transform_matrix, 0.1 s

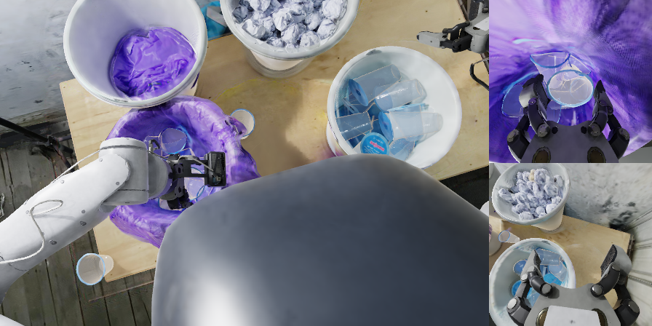R 455 -445 329, 75 32 -58, 38 -93 -2, 121. L 276 119 165, -6 -29 -96, -98 18 0, 87. Camera 177 17 957, 15 -4 -99, -24 -97 0
right matrix: 0.548 0.377 0.747 0.455 0.204 -0.926 0.318 -0.445 0.811 -0.022 -0.584 0.329; gripper: 0.121
left matrix: -0.173 -0.983 -0.056 0.276 -0.940 0.181 -0.289 0.119 0.295 0.002 -0.956 0.165; gripper: 0.087

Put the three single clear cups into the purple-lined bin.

left matrix: -0.171 -0.984 -0.054 0.277 -0.941 0.179 -0.287 0.120 0.292 0.002 -0.956 0.166; gripper: 0.089
